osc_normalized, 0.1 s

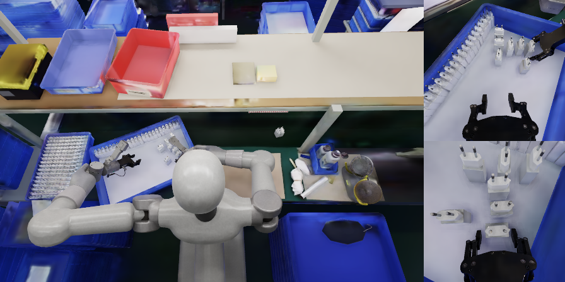R 411 184 27, 36 45 -82, 78 -62 0, 57. L 345 416 154, 57 -41 -71, -58 -81 0, 42. Camera -155 -43 1313, 46 2 -89, 0 -100 -2

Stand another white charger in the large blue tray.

[-0.007, -0.014, 0.093, 0.000, 0.000, 0.000, -0.65, 0.000, 0.000, 0.000, 0.000, 0.000, 0.000, -0.19]
